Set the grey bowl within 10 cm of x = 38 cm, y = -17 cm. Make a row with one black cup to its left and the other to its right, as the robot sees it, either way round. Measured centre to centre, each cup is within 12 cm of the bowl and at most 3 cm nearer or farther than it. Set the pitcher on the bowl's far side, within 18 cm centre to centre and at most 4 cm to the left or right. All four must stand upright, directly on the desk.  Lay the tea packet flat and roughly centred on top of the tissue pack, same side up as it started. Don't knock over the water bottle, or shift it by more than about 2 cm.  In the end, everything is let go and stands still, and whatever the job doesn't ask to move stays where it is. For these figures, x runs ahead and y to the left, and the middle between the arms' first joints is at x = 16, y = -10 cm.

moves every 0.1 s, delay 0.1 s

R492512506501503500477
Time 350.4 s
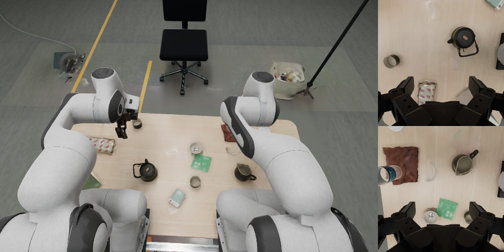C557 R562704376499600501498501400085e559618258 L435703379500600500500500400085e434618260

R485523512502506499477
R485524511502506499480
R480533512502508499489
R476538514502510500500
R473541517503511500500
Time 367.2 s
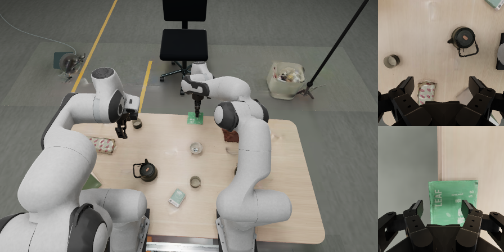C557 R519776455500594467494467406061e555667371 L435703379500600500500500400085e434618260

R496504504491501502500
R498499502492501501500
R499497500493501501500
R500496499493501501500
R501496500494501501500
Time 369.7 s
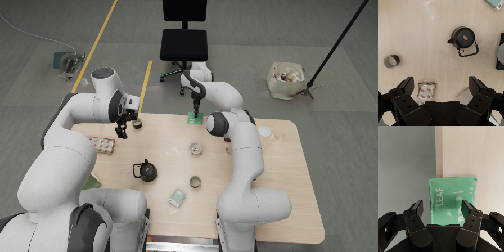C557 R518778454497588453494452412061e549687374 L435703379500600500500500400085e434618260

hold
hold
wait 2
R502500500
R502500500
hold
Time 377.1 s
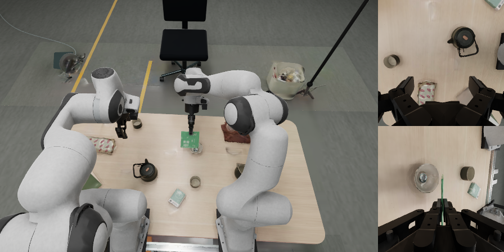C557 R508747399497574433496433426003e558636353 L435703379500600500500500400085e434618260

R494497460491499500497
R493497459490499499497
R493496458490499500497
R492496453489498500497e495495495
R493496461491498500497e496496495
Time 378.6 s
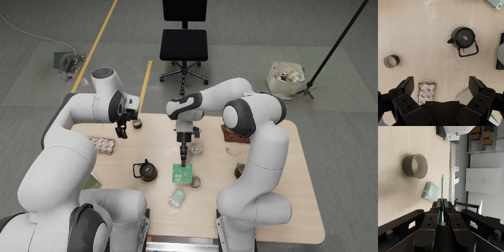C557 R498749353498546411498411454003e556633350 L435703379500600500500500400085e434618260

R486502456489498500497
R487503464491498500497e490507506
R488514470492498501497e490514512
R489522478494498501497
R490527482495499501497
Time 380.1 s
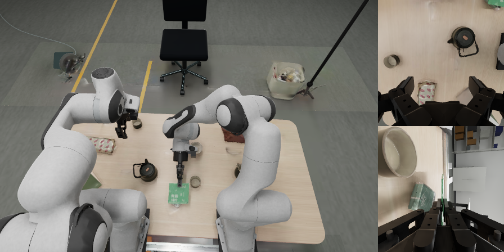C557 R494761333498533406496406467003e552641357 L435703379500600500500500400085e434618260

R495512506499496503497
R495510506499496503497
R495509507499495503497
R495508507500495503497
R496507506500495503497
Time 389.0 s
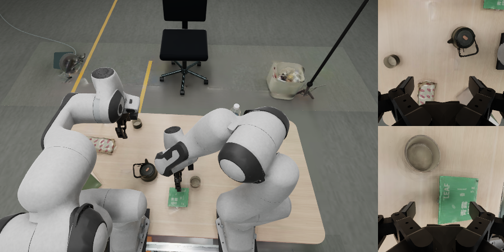C557 R494764336509593464501463407085e544614312 L435703379500600500500500400085e434618260

R525478516522488483500
R532483513523489483500
R538491509523489483500
R539496506521490484500
R533498505517492487500
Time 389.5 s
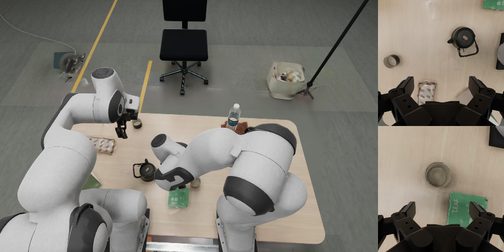C557 R502758340532594494511490401085e544612295 L435703379500600500500500400085e434618260

R526502506512495491500
R520504507508497494500
R515506507505498496500
R513508507504498497500
R511508507503498498500
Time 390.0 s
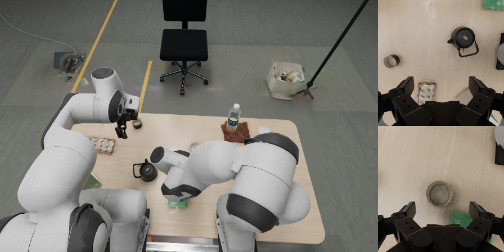C557 R508759340540592504514498401085e544612289 L435703379500600500500500400085e434618260

R509509506
R508510505
R506511505
R504509504
R503508503
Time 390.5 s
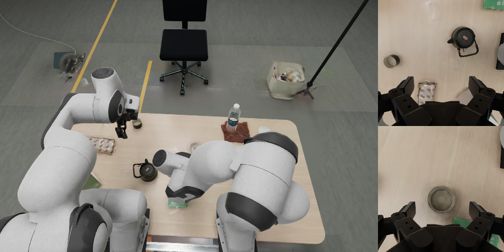C557 R511761341541591508516501401085e544612290 L435703379500600500500500400085e434618260

R501506502
R501505503
R501504503
R501504503
R501504503
R501504503
R501504503
R501504503
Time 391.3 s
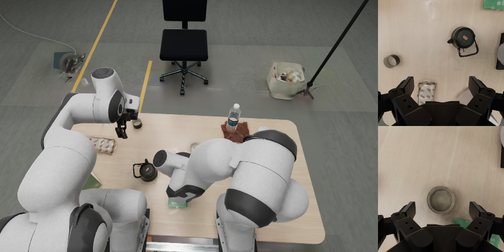C557 R511762341541591507516501401085e543612292 L435703379500600500500500400085e434618260

R501503503
R500502502
R499501501
R498500501
R497499501
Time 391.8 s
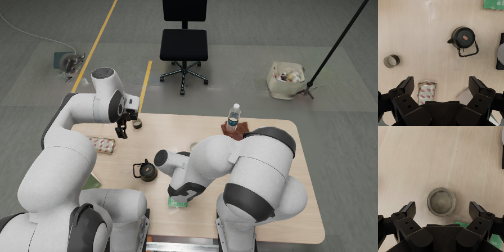C557 R512763341541591506516500401085e543612294 L435703379500600500500500400085e434618260

R497499502
R498498502
R498498502
R498498502
R498498502
R500504502
R501509502
R504515502
R505518500
R504517498
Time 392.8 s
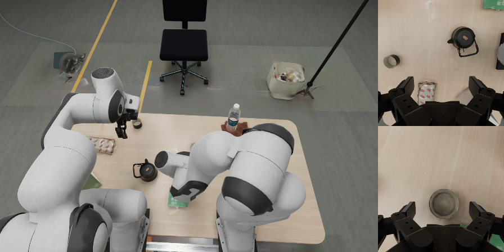C557 R513765343541591509517502401085e543612298 L435703379500600500500500400085e434618260

R504516496497502501500
R503513497
R502512499
R503511500
R503510501
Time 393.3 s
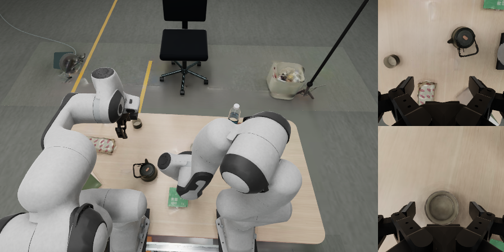C557 R515770342541591507516501401085e544613308 L435703379500600500500500400085e434618260

R503510501
R502508502
R501506502
R500504502
R500502502
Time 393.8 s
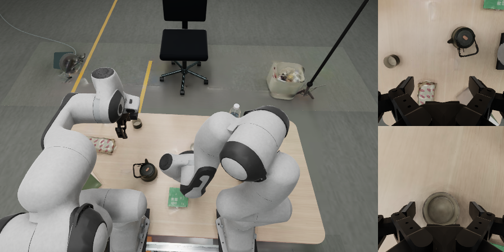C557 R515773342540591506516500401085e545615314 L435703379500600500500500400085e434618260

R501501502
R501500502
R501500503
R501500503
R501500503
R502500502
R502500502
R502500502
R501500502
R501500502
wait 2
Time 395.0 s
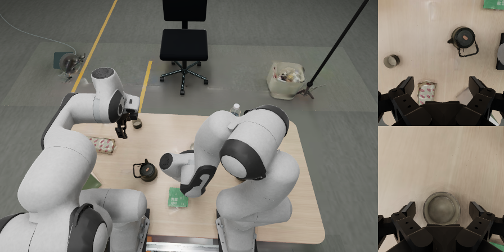C557 R515773342540591506515500401085e545615315 L435703379500600500500500400085e434618260

hold
R501500501500499499460
R501500500500499499460
R500500500500499499460
R500500499500499499460
R500500500500499499460
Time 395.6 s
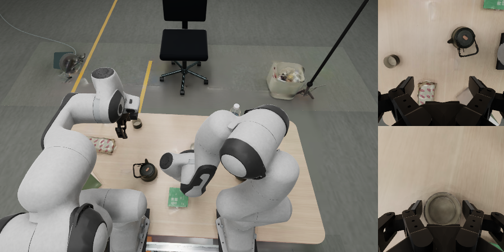C557 R515773342540591506515500401060e545615316 L435703379500600500500500400085e434618260

R500500500500500499460
R501500499500500499460
R501500499500500499460
R501500499500500499460
hold
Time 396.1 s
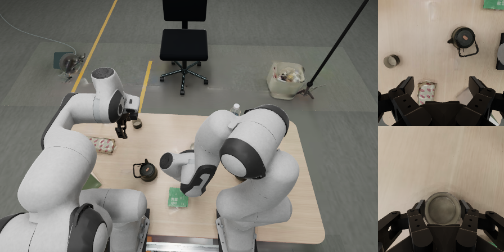C557 R515773342540591506515500401053e545615315 L435703379500600500500500400085e434618260

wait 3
R501484500
R502468501
R511462513501505499490
R522460530505509499490
R525469530506507498490
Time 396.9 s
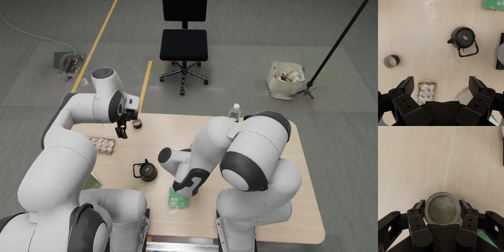C557 R514768342540592499510495401053e544613307 L435703379500600500500500400085e434618260

R530480532505511499490
R532490532503514500490
R531496530501515501490
R532499533500517501490
R530499536500517500490
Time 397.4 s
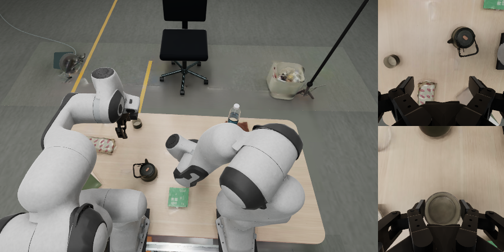C557 R526762354542591497491500400053e545612300 L435703379500600500500500400085e434618260

R524500533500516500490
R518508528500514501490
R512515521500511501490
R508519516499509501490
R503518511499507502490
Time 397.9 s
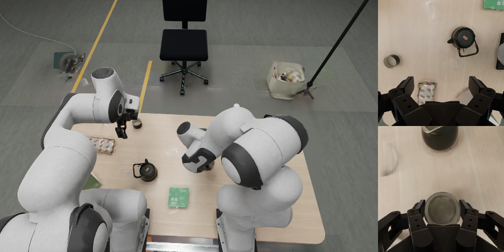C557 R534763363542590491477501403053e549613309 L435703379500600500500500400085e434618260

R499517507499504502490
R497515505500503502490
R496513504
R496511504
R496509504
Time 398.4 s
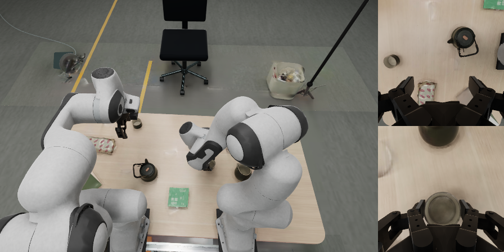C557 R536769364541590488473500404053e553615321 L435703379500600500500500400085e434618260

R496508505
R495509505
R495507505
R494505504
R494502503
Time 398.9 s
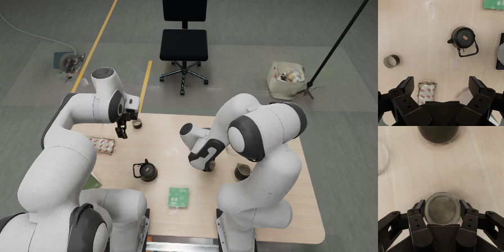C557 R536772364541590487472499404053e555617326 L435703379500600500500500400085e434618260

R494500504
R494499504
R494500504
R494500504
R494500504
R494500503
R494500503
R495499503
R495499502
R495499502
R495499502
R496499502
R496499502
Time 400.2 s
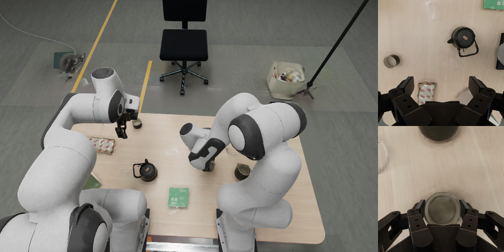C557 R536773365541590488472499404053e556618327 L435703379500600500500500400085e434618260

R496499502
R497499501
R497499501
R497499501
R498499501
R498499501
R498499501
hold
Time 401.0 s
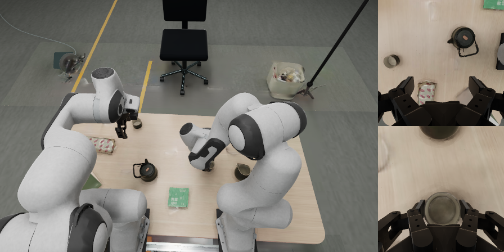C557 R535773365540591488472500404053e556618327 L435703379500600500500500400085e434618260

hold
hold
hold
hold
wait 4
R500499500500499500532
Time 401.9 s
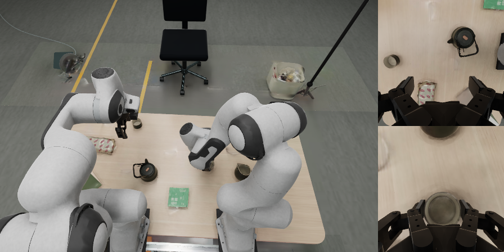C557 R535773365539591488472500404053e556618327 L435703379500600500500500400085e434618260

R500499500500499500532
R501498500500500499532
R501498500500500499524
R502498500500500499516
R502498500500500499508
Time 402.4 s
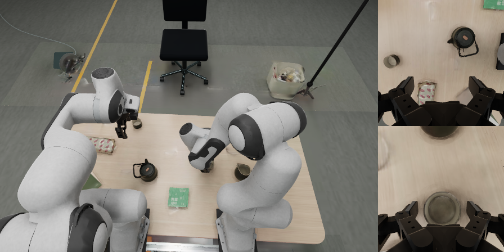C557 R534773365539591488472500404081e556618327 L435703379500600500500500400085e434618260

R502498500
R502497500
R495483502
R488470504
R479460513501502502500
R474454523502503505500
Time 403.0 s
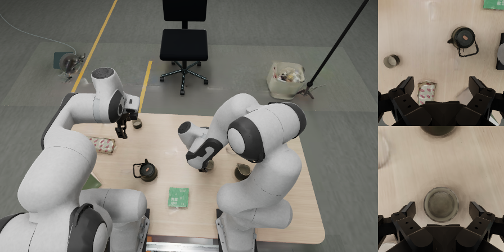C557 R531770366538592488471500404085e554617324 L435703379500600500500500400085e434618260

R475463531504505510500
R476474536504507513500
R483487528503507512500
R482496529503508514500
R479501531503509516500
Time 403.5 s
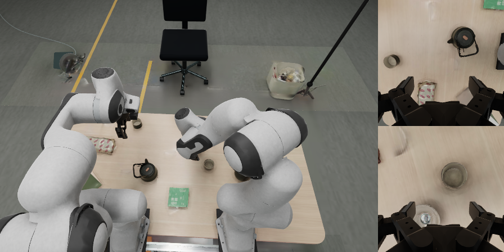C557 R521758378527596494463505407085e551614314 L435703379500600500500500400085e434618260

R480503529502508515500
R479505529501508516500
R480507527501508515500
R481508524500508514500
R483508521500507513500
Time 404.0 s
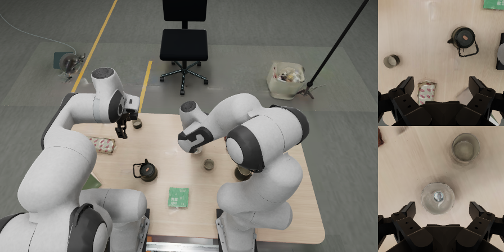C557 R514758389512599499454505411085e553615319 L435703379500600500500500400085e434618260

R487511515499506510500
R491513511499504507500
R494515507498503505500
R495515506499502503500
R496514506
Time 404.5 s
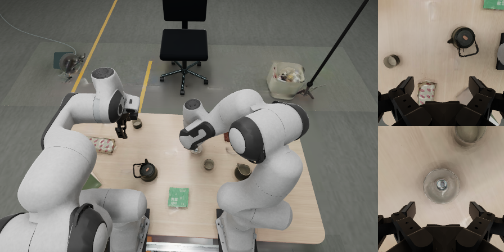C557 R511760393503600500449502414085e556617325 L435703379500600500500500400085e434618260

R496514505
R497514504
R497512503
R498510503
R498507503
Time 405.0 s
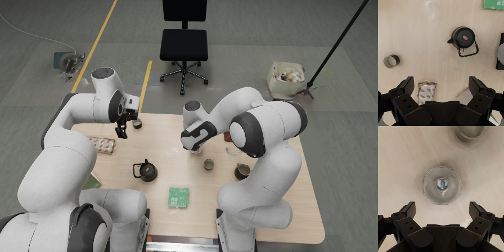C557 R510763394502600500449501414085e557618329 L435703379500600500500500400085e434618260

R499505503
R499505503
R499504503
R499504503
R499504503
R499505503
R499505503
R499504502
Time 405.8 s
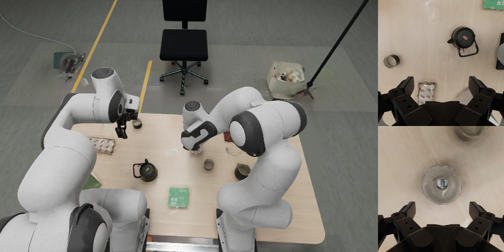C557 R510764394502600500449501414085e557619330 L435703379500600500500500400085e434618260

R499504502
R500503502
R500503502
R500503502
R500503502
R500503502
R499503502
R499502501
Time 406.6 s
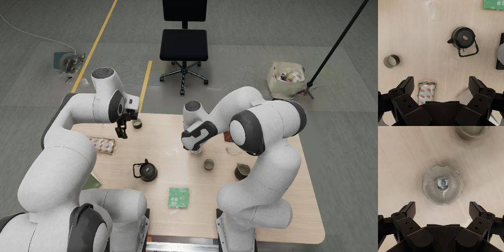C557 R510765394502600500449501414085e557619330 L435703379500600500500500400085e434618260

hold
hold
hold
hold
R499505501
R499510501
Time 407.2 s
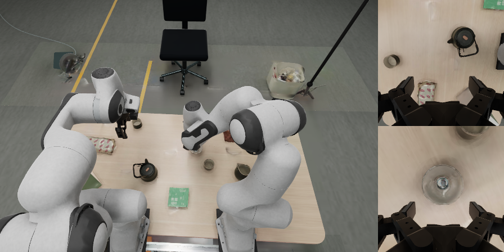C557 R510765395501600500449501414085e558620332 L435703379500600500500500400085e434618260

R498517501
R498522500
R500524499
R502523498
R506517497
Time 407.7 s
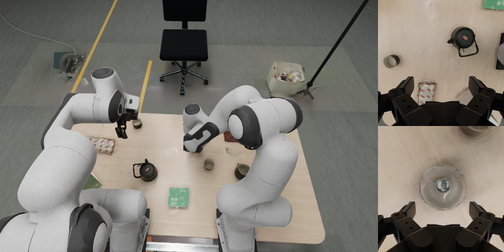C557 R510771394502600500449501414085e558622336 L435703379500600500500500400085e434618260

R509511496
R508505497
R508501496
R508499494
R510498492
